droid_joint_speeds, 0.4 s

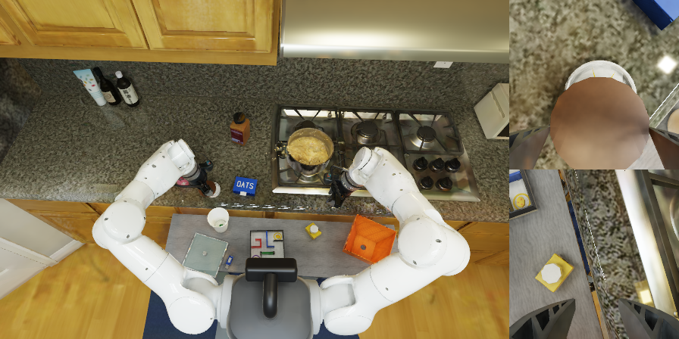R joints 72 -59 -88 -101 82 15 57, 401 -240 134, 8 25 -97, 96 -29 0, 31. L joints -47 -47 63 -87 -75 42 -48, 478 259 50, 12 -18 -98, -81 -58 0, 75. Camera -99 27 1172, 51 2 -86, 2 -100 -1

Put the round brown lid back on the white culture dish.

[0.00, 0.00, 0.00, 0.00, 0.00, 0.00, 0.00, 0.64, 0.05, -0.13, 0.06, 0.04, -0.14, -0.08, 0.07, 0.59]
